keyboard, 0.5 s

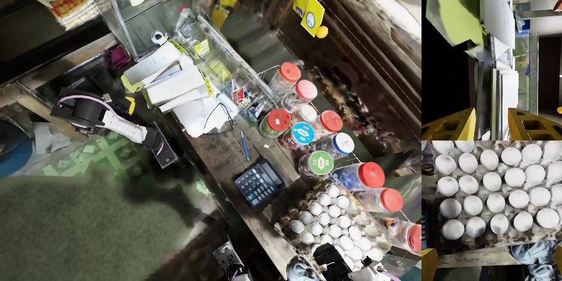R 355 652 -213, 40 88 25, 55 -2 -83, 94. L -354 900 374, 54 27 80, 24 -96 17, 27. Camera 955, 0 98 21, 100 0 0

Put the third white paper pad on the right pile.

L> a60 f6 w60 i5 q5 l9 z6
